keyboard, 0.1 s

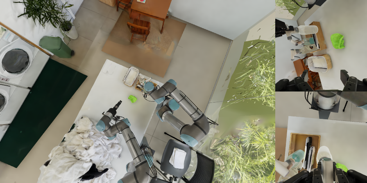R 92 1293 192, 1 100 0, -32 0 -95, 24. L -173 1246 76, 36 69 63, -52 70 -48, 74. Camera 1551, 0 99 15, 100 0 0

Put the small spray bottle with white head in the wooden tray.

R> d9 w11 q2 x24
